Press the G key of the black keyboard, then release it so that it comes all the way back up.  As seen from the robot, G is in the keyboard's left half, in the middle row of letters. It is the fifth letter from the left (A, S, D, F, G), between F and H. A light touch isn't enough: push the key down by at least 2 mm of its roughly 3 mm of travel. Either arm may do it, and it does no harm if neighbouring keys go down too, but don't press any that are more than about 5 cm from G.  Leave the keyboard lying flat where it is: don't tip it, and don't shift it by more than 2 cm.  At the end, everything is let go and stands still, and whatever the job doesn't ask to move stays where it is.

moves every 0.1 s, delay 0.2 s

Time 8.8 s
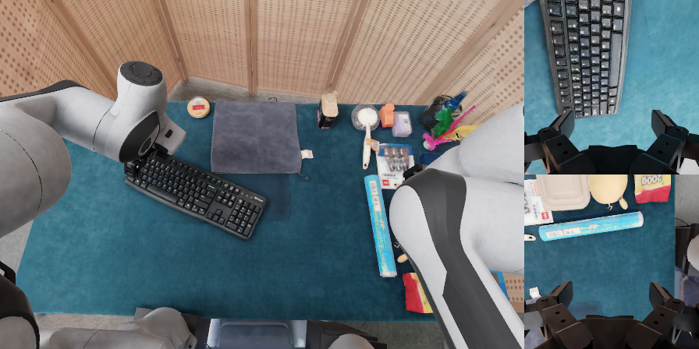C568 R569644284498600498486498401085e553558169 L419679328468594491466480408085e433552236

hold
hold
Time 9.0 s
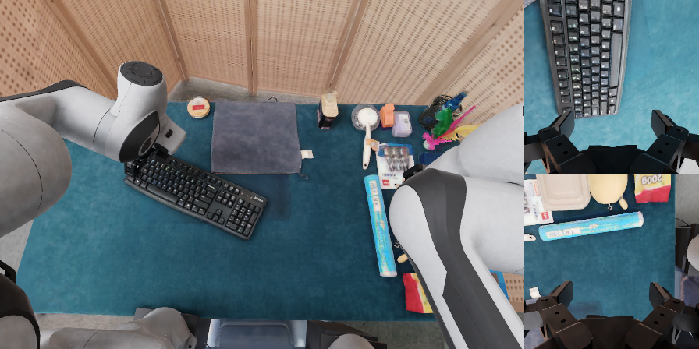C568 R569644284498600498486498401085e553558169 L419680328468594491466480408085e433552236

hold
hold
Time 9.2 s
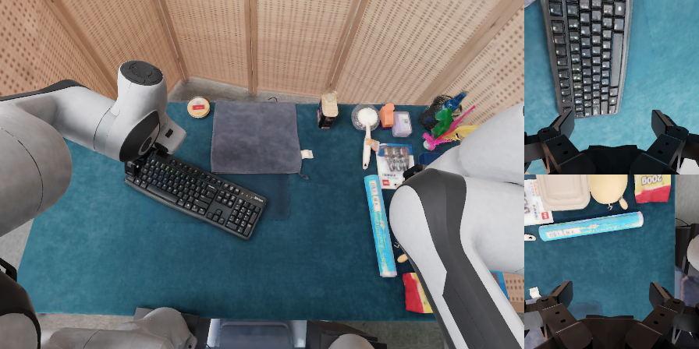C568 R569644284498600498486498401085e553558169 L419680328468594491466480408085e433552237

hold
hold
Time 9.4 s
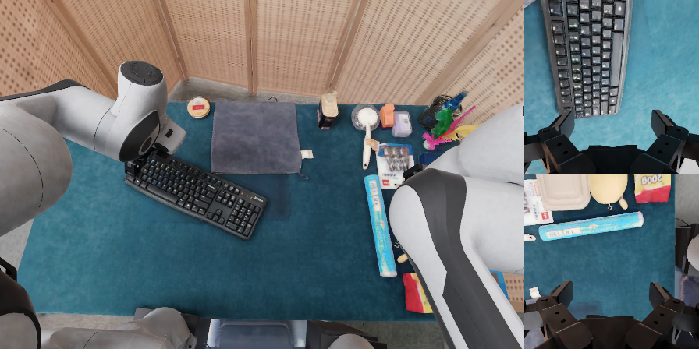C568 R569644284498600498486498401085e553558169 L419680328468594491466480408085e433552237

hold
hold
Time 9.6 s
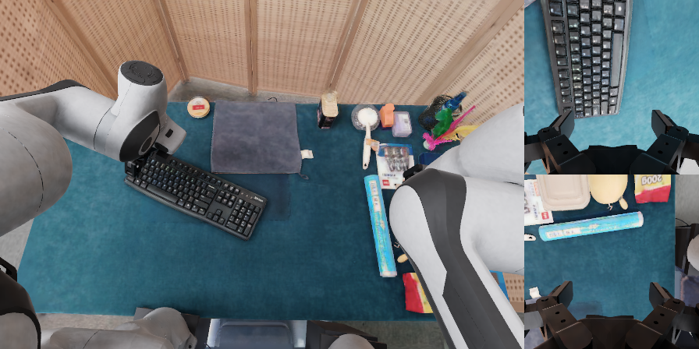C568 R569644284498600498486498401085e553558169 L419680328468594491466480408085e433552237

hold
hold
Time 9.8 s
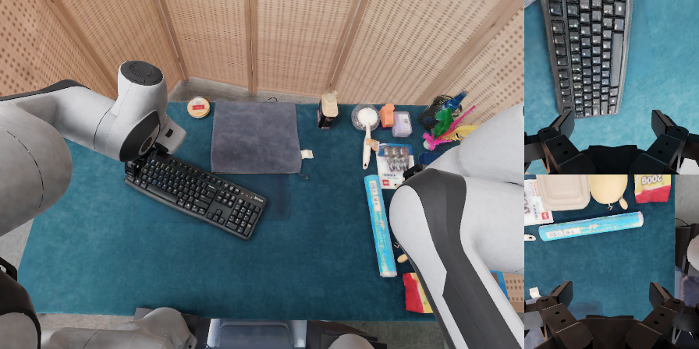C568 R569644284498600498486498401085e553558169 L419680328468594491466480408085e433552237

hold
hold
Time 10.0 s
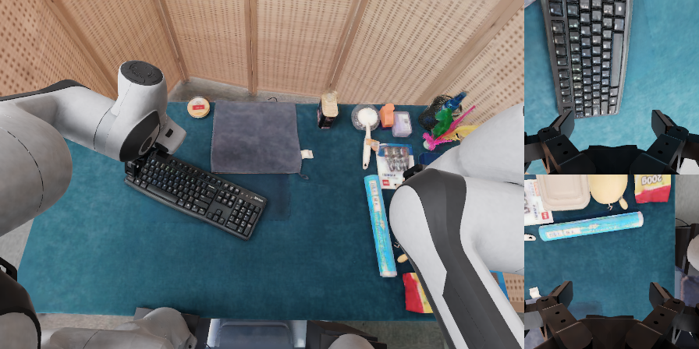C568 R569644284498600498486498401085e553558169 L419680328468594491466480408085e433552237

hold
hold
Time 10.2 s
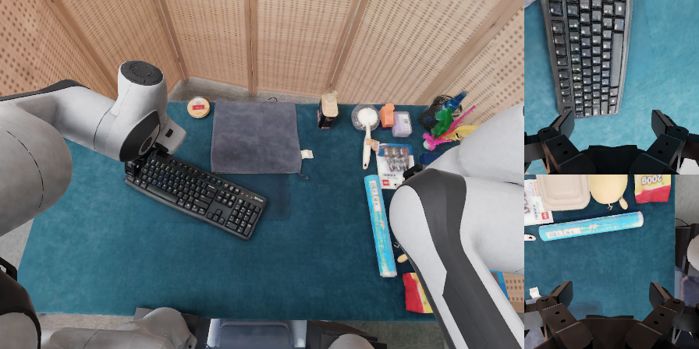C568 R569644284498600498486498401085e553558169 L419680328468594491466480408085e433552237

done
